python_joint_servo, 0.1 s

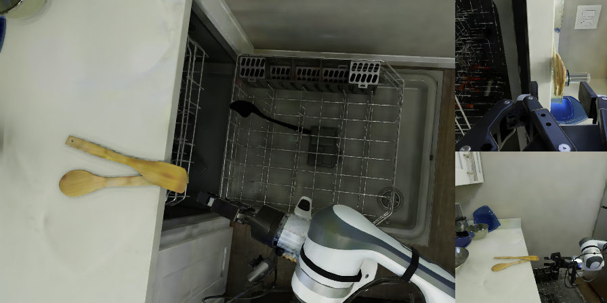R joints -85 100 71 -153 48 181 -67, 436 270 -4, 36 93 -3, 4 2 100, 48. Camera 455 0 856, 8 25 -96, 3 -97 -25
arm.servo_j([-1.485, 1.748, 1.239, -2.664, 0.840, 3.163, -1.175])
arm.gripper.move(0.048)

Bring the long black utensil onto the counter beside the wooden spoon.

arm.servo_j([-1.504, 1.744, 1.253, -2.666, 0.845, 3.133, -1.190])
